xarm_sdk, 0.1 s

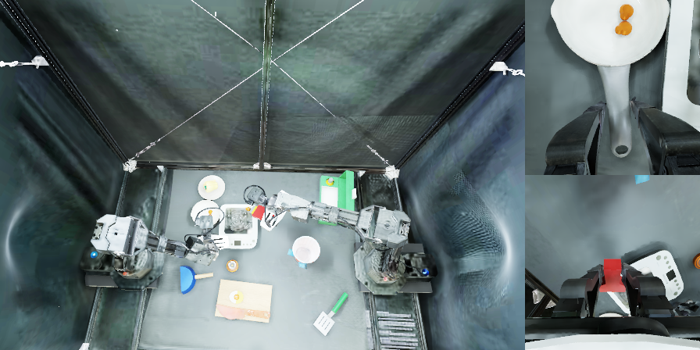R 158 -51 132, 9 6 -99, -85 52 -4, 22. L 104 207 34, 54 16 -83, 18 -98 -8, 23. Camera -206 16 1263, 43 -2 -90, 2 -100 3
right.set_servo_cartesian([157.8, -51.5, 132.1, -177.6, 5.8, -121.0])
right.set_gripper_position(302)
left.set_servo_cartesian([103.9, 207.2, 34.4, -174.5, -33.8, 7.1])
left.set_gripper_position(318)

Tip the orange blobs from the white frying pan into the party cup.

right.set_servo_cartesian([157.2, -54.4, 129.9, -177.3, 5.4, -120.9])
right.set_gripper_position(0)
left.set_servo_cartesian([103.9, 207.1, 34.3, -174.5, -33.8, 7.0])
left.set_gripper_position(0)
